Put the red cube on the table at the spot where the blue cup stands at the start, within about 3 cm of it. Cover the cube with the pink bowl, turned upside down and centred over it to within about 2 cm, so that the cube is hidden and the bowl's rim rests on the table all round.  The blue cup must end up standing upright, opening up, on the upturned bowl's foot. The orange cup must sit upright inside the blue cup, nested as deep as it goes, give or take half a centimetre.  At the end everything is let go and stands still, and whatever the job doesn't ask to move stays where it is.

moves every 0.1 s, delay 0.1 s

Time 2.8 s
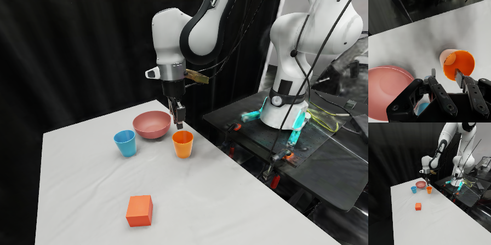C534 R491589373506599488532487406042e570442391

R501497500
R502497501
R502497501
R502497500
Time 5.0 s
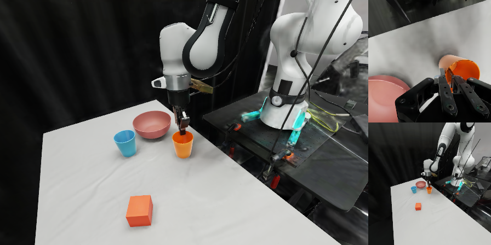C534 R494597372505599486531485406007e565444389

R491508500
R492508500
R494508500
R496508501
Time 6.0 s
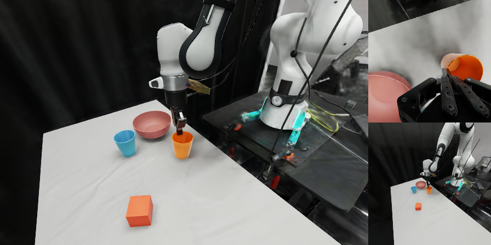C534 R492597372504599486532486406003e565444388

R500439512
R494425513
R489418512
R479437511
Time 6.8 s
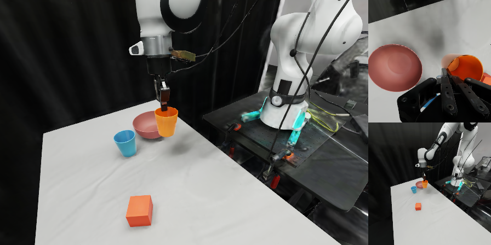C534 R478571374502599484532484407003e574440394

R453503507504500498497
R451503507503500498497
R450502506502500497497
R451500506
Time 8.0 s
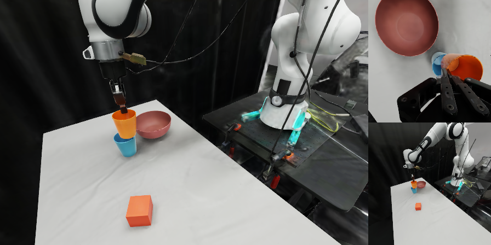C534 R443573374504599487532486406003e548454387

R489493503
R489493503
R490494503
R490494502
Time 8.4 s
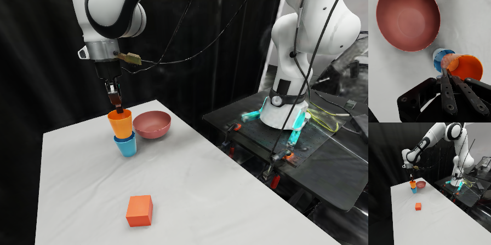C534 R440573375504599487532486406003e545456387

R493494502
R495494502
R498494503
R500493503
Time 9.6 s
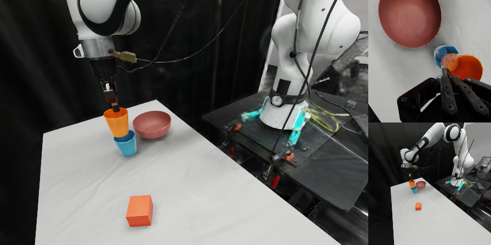C534 R437572375505599486531485406003e544458387

hold
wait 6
R501512500500500501497
R501524501
R500536502500500502497
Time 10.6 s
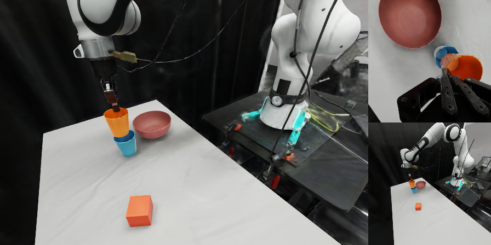C534 R438573375505599486531485406003e543458386

R497545502500499503497
R495548501
R495547499
R494544498
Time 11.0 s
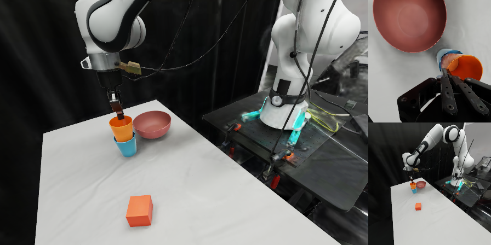C534 R439582376504599487531486406003e541460386

R494541497
R494529498
R494519498
R496509498499500501531
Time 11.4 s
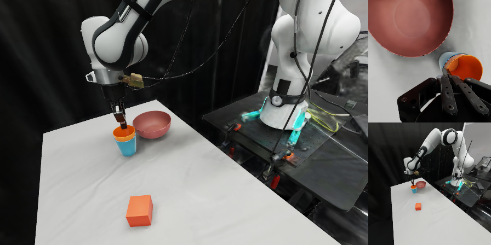C534 R439592376504599488531487406003e538464385

R498503499499500500531
R498508498499500500531
R497513498499500500519
R496519497499500500506
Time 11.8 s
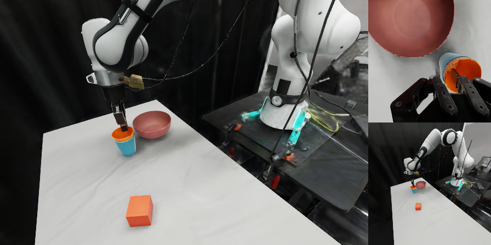C534 R439593376504599488531487406031e537465384

R495523497
R494520498499500500466
R493515499499500500466
R492510499499500501467
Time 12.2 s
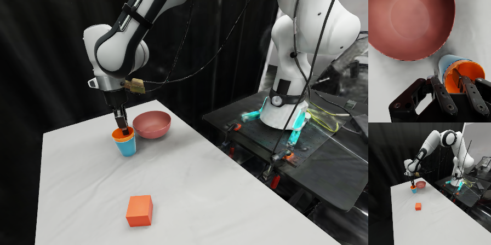C534 R440597376505599488531487406018e536466384

R492506499499500501483
R493505499499499501495
R493505499499499501495
R493505500499500501495
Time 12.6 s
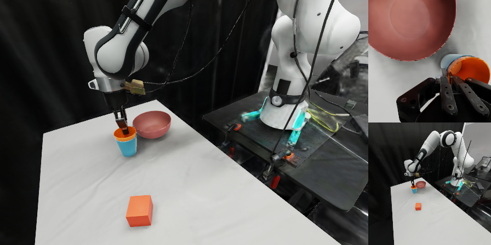C534 R439598375505599487531486406006e535467384

R495504500
R497504500
R498504500
R499504500
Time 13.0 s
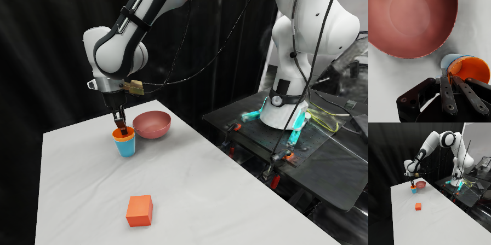C534 R438598375504599486531486406006e535468385

R501489501
R502473502
R516469496
R530467490
R546466484
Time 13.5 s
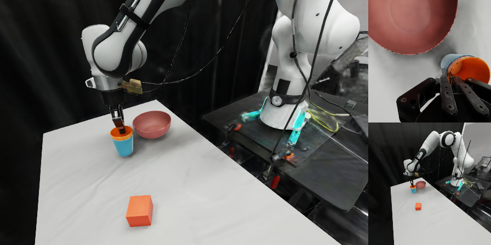C534 R437595374503599486532486406006e536466385

R558471479
R564476477
R567480478
R556483485
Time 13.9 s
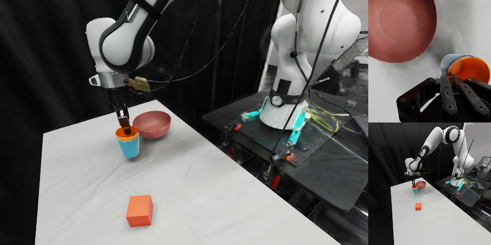C534 R448592367504599485533485407005e542460383

R556484487
R556485486
R559485484
R551485487
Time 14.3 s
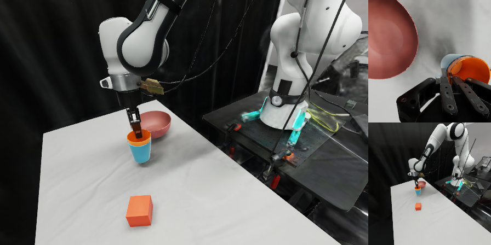C534 R459592361504599486532485407005e548455382

R553484486
R555484486
R559484484
R551484488
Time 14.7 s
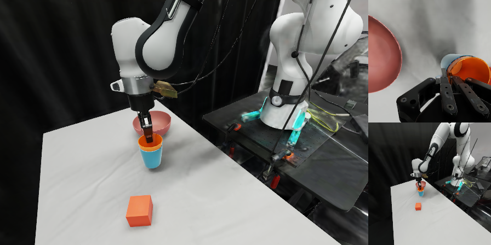C534 R468593356504599486532485406005e553452382

R551486488
R549488489
R548490490
R545491491
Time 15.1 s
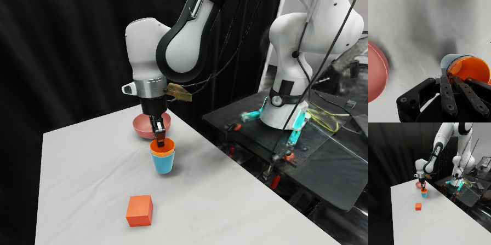C534 R478593351504599486532485406005e558449381

R538489494
R531492498
R526494500
R523496501
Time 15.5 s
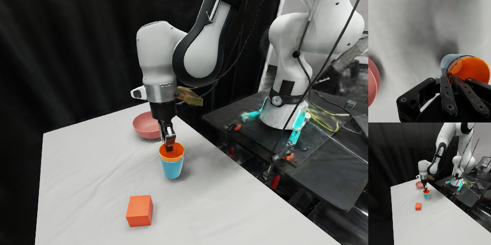C534 R484595348504599486532486406005e560448381

R521497501
R520498500
R519499499
R518500499
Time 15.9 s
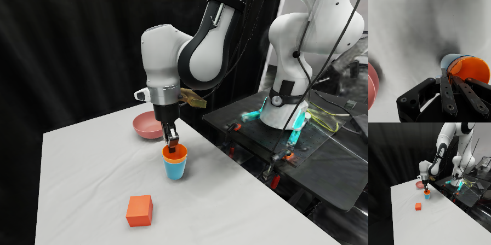C534 R486596348504599487533486407005e560448380

R517500499
R516499499
R514498499
R513497500
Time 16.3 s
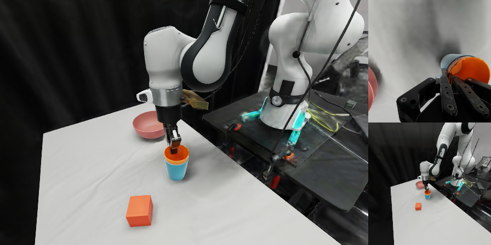C534 R488597348504599487533486406005e560448380

R513496500
R513496500
R513496500
R512496500
R511495500
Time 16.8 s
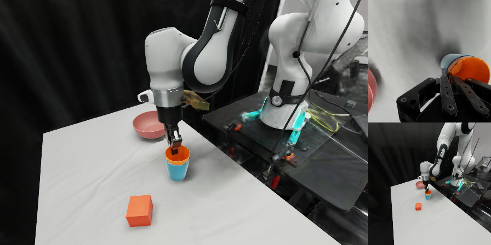C534 R488598348504599487532486406005e560448380

R510495500
R507495501
R503495502
R498495502
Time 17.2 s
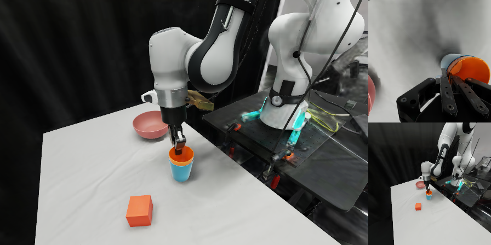C534 R492597347505599487531486406005e562447380

R496496502
R496497501
R498499500
hold
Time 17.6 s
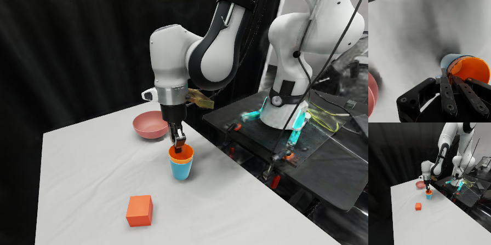C534 R491596348504599487531486406005e563446381

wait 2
R499503499
R499505499
R499508499
R499510500
R499510500500499499537
R499510500500499499537
R499510500500499499537
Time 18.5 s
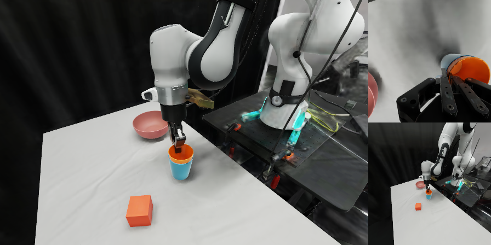C534 R491596348504599487531486406018e563446381

R499510500500499499525
R499510500500499499512
R499510500
R498508499
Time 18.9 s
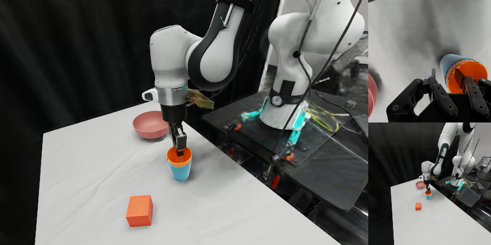C534 R492597348505599487531486406042e562447380

R496505498
R494502498
R494500498
R496499499
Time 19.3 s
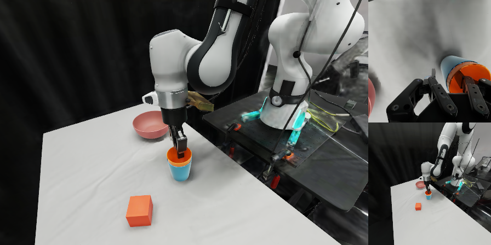C534 R492599348505599487531486406042e561447380

R498499500
R499484503
R499468505
R492455493502502500500
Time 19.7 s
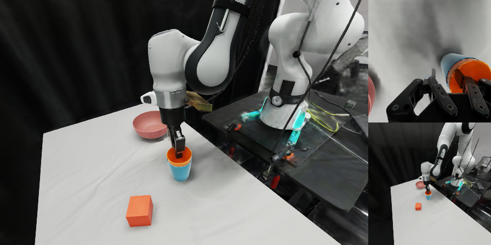C534 R490598347504599486531486406042e561447380

R487443483503504500500
R484455473505505501540
R485473467506506501540
R486492465507506500540
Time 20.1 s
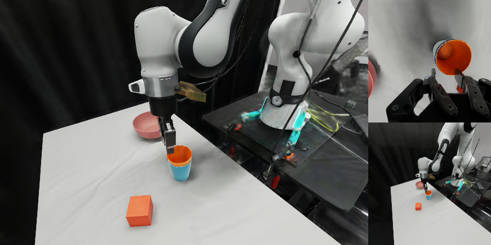C534 R484587340503599486528486405049e564446381

R490502475507505500532
R485510475507505500519
R481513474508506500507
R477513470508506500500
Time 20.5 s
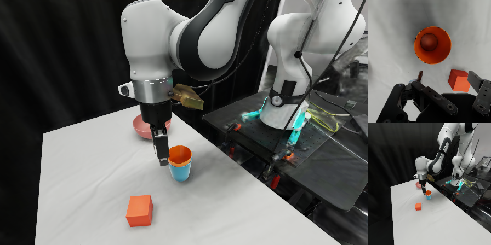C534 R481586329502599488523488403087e562448377

R480510476508505500500
R479510474508505500500
R479509476508505501500
R479507476509505501500
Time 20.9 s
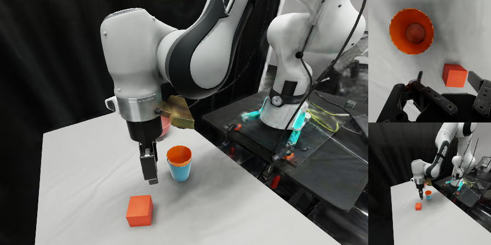C534 R476589319502600490518490402087e557453370

R480506479509505501500
R484504486508504501500
R485503491507503502500
R487502495507503502500
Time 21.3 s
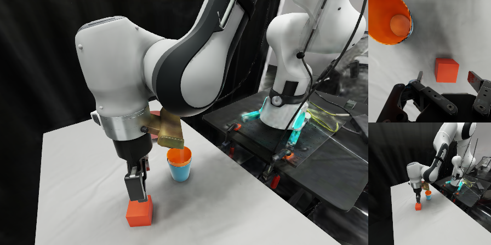C534 R471592310502600493514493401087e553459365

R489501497507503502500
R490500498507502502500
R491499499507502502500
R491499499507502502500
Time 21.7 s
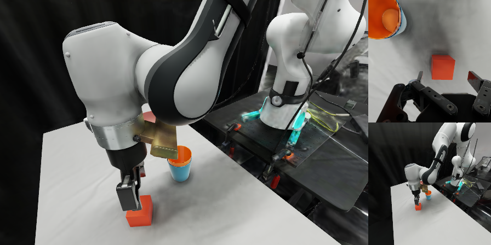C534 R469593307502600493512493401087e551461362

R492499500508502502500
R492499500508502502500
R493499502507502502500
R494498504507501502500
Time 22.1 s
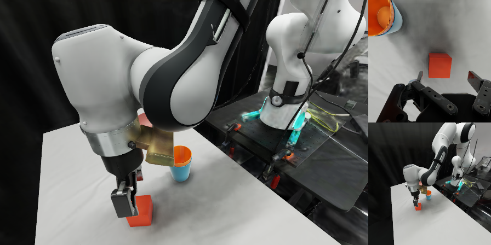C534 R468593304502600494511494401087e550463361

R495498507506501502500
R496497509506501502500
R496496509506501502500
R496496509506501502500
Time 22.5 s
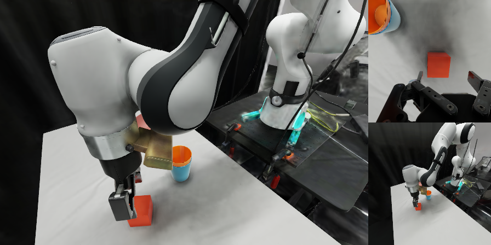C534 R467594304502600495510495401087e550464360

R498496506505501501500
R499497503504500501500
R500499502
hold
